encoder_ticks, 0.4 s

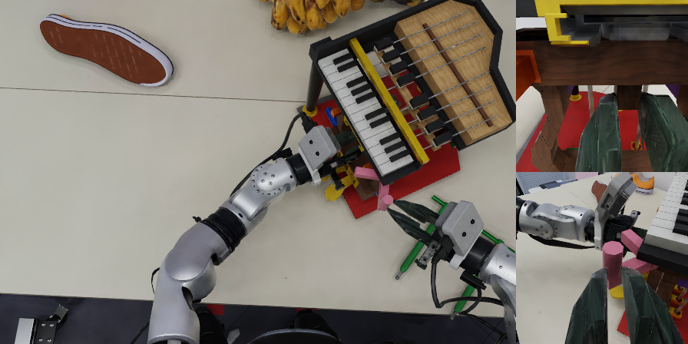R joints 1 -68 -37 -29 69 43 43, 261 -162 219, 60 75 -27, 78 -62 -1, 10. L joints -74 14 -70 47 -70 -15 -22, 395 -139 154, 42 -91 1, -91 -42 2, 14. Camera 87 38 933, 31 0 -95, -2 -100 0
2060,1277,1629,1720,2837,2540,2535,10,1203,2206,1256,2582,1255,1877,1797,14

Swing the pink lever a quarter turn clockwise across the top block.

2011,1288,1652,1622,2961,2603,2296,9,1203,2206,1256,2582,1255,1877,1797,0
